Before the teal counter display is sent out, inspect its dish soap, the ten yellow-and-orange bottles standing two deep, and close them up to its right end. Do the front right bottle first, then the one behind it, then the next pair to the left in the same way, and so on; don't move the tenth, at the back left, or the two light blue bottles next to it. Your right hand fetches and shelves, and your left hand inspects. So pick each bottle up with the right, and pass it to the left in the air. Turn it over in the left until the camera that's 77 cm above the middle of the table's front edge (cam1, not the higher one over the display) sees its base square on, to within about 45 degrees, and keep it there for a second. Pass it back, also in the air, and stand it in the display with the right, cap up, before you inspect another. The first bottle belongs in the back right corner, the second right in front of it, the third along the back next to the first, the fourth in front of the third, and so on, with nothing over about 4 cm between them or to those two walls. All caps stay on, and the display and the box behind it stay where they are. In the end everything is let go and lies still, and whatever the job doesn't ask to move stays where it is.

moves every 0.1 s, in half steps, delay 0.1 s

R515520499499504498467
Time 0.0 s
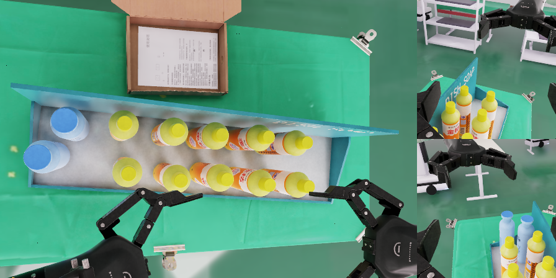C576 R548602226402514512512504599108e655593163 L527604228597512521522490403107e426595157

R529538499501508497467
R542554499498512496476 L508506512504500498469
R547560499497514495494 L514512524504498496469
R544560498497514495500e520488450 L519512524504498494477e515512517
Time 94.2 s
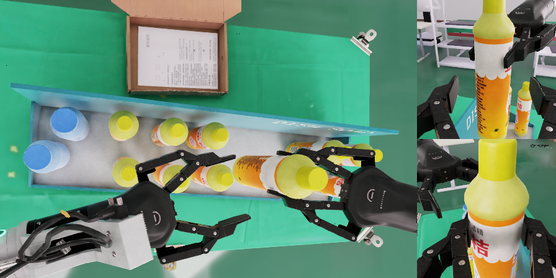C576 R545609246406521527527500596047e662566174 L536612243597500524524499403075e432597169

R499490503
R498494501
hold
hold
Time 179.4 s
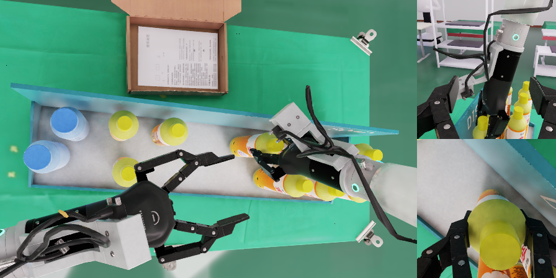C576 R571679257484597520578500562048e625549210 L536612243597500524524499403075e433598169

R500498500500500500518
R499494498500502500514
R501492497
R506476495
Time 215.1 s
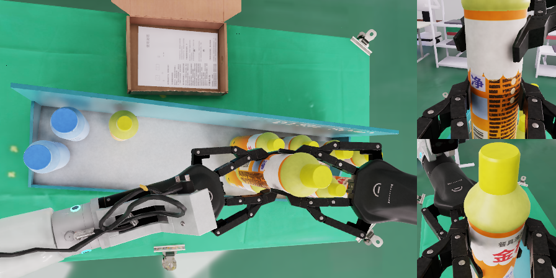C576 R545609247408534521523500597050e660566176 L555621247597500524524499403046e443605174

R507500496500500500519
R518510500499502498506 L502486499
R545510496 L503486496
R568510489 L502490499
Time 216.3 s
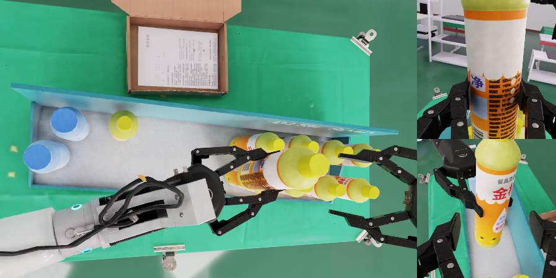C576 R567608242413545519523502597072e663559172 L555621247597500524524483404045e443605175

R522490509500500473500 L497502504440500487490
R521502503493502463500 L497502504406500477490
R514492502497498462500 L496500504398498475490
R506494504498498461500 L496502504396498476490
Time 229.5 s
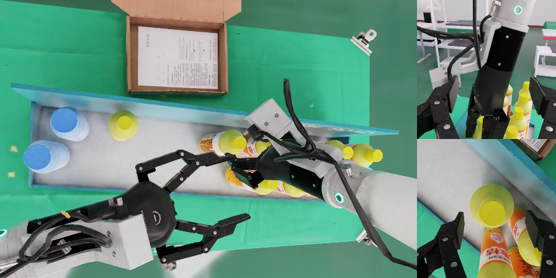C576 R554665256482596521579501561065e617547212 L536612243597500524524499403075e433598169

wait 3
R507476505499498498500
R512452512498496496500
R514426524498496496500
R514416524497494495500
R509424522498496496500
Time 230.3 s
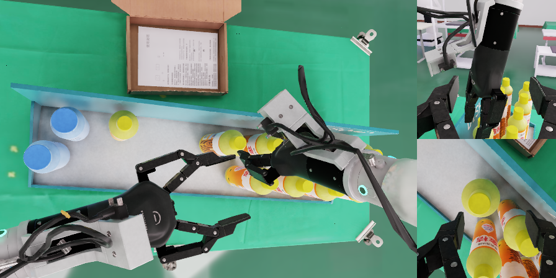C576 R558655258485597518577500564065e616542212 L536612243597500524524499403075e433598169

R504436518498496496500
R503466510
R496488504e496502502
R496500497e501508502
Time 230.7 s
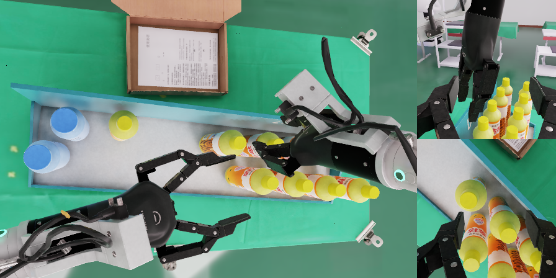C576 R560645261487598517576499565065e613536212 L536612243597500524524499403075e433598169

R496502497
hold
hold
hold
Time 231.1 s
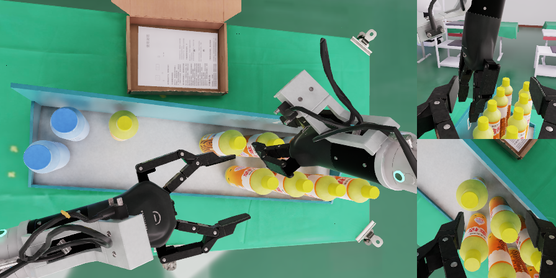C576 R560645261487598517576499566065e613537212 L536612243597500524524499403075e433598169

hold
hold
hold
hold
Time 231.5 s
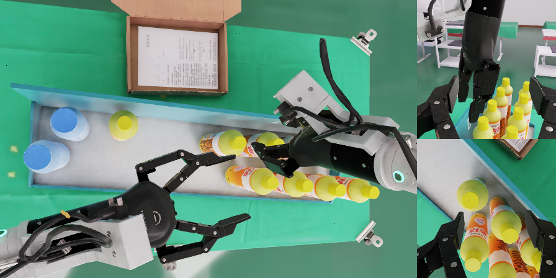C576 R559645261486598517575499566065e613537212 L536612243597500524524499403075e433598169

hold
hold
hold
hold
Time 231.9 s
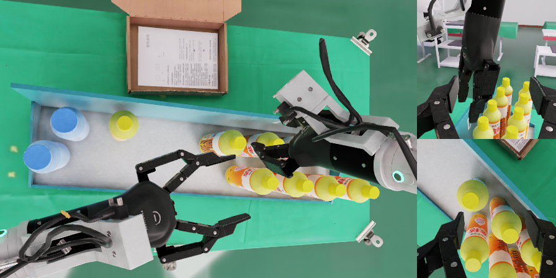C576 R559645261486598517575499566065e613537212 L536612243597500524524499403075e433598169

hold
hold
hold
hold
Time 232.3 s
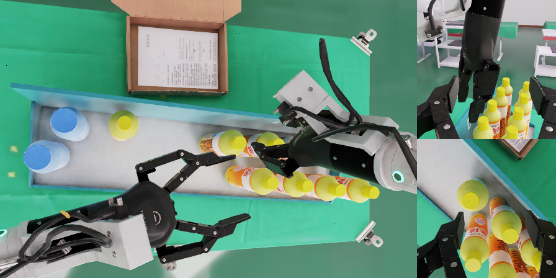C576 R559645261486598517575499566065e613537212 L536612243597500524524499403075e433598169

done
